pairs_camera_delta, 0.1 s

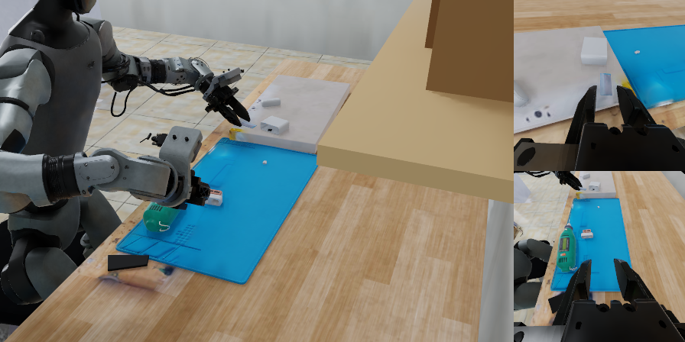R -98 33 940, 28 12 95, 93 20 -30, 32. L -35 -121 1396, 68 71 -18, -59 38 -71, 29. Camera 648, 0 -86 -51

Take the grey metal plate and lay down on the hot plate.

R: position x=+0 y=+0 z=+0 grip=+1 | L: position x=+1 y=-7 z=-3 rotation rx=+0.2 ry=-0.6 rz=-0.7 grip=+2
